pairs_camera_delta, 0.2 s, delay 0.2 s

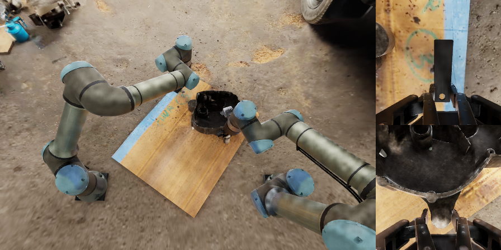R 194 53 1045, -5 34 94, 94 -31 16, 46. L -21 -257 1253, -1 41 91, -83 -52 22, 31. Camera 1117, 1 -41 -91

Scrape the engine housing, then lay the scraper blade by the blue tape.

R: position x=+2 y=+13 z=+15 rotation rx=+0.5 ry=+0.0 rz=+0.1 grip=-34 | L: position x=+6 y=+3 z=+12 rotation rx=+0.0 ry=+0.1 rz=+0.0 grip=-30
